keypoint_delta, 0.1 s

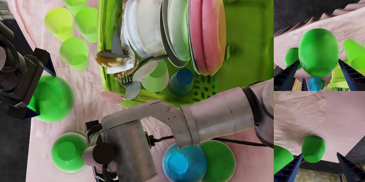R -106 876 33, -26 97 0, 24 6 -97, 87. L -227 860 185, 20 98 -7, 33 0 94, 102. Camera 974, 0 98 22, 100 0 0

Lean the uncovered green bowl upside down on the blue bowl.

R473492506508503519497499484 L500500500487499462513500539
